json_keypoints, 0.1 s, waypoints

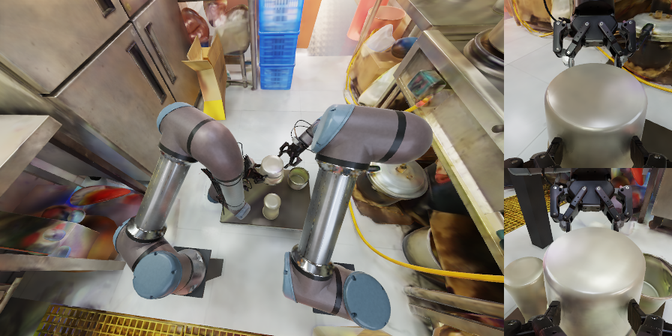R 566 -93 377, -41 65 -65, 84 53 0, 74. L 501 10 377, 41 -64 -65, -84 -54 -1, 74. Camera 61 -18 1204, 48 10 -87, 9 -99 -6
{"right": {"points": [615.0, -170.3, 454.0, 526.2, -118.1, 376.6, 605.7, -67.8, 376.5]}, "left": {"points": [451.0, 86.4, 455.1, 461.3, -15.5, 376.9, 540.2, 35.0, 377.6]}}

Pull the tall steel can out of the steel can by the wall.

{"right": {"points": [644.9, -164.6, 434.1, 553.3, -118.1, 356.6, 628.4, -63.3, 356.5]}, "left": {"points": [464.8, 81.7, 430.0, 477.5, -19.8, 352.0, 554.8, 32.1, 352.6]}}
